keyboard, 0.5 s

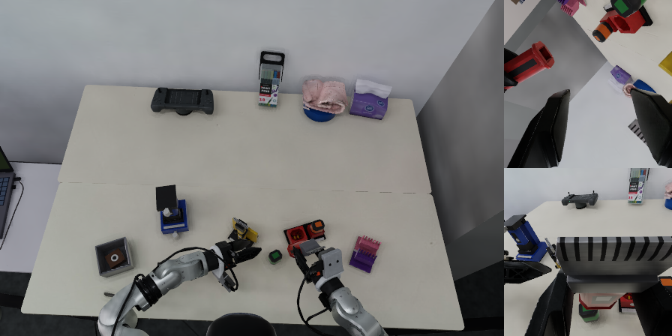R 137 892 261, -46 22 86, 89 21 42, 40. L 12 955 282, 87 30 39, -48 68 55, 50. Camera 1099, 1 88 47, 100 -1 0

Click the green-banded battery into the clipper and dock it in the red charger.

R> x40 L> d25 f20 s2 i5 e9 j24 x5
